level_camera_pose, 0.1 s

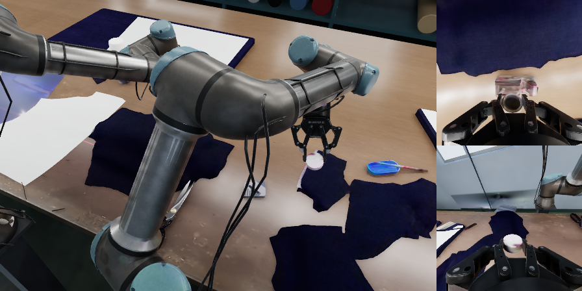R 275 661 620, -5 66 -75, -97 15 20, 48. L -139 756 1053, 13 97 19, -82 0 57, 52. Camera 862, 0 70 71, 100 0 0
R569665405495566425403515520048 L465689513513597519418500557052

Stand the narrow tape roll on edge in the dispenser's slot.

R569665405494566425403515520008 L465696513513597518418500557012
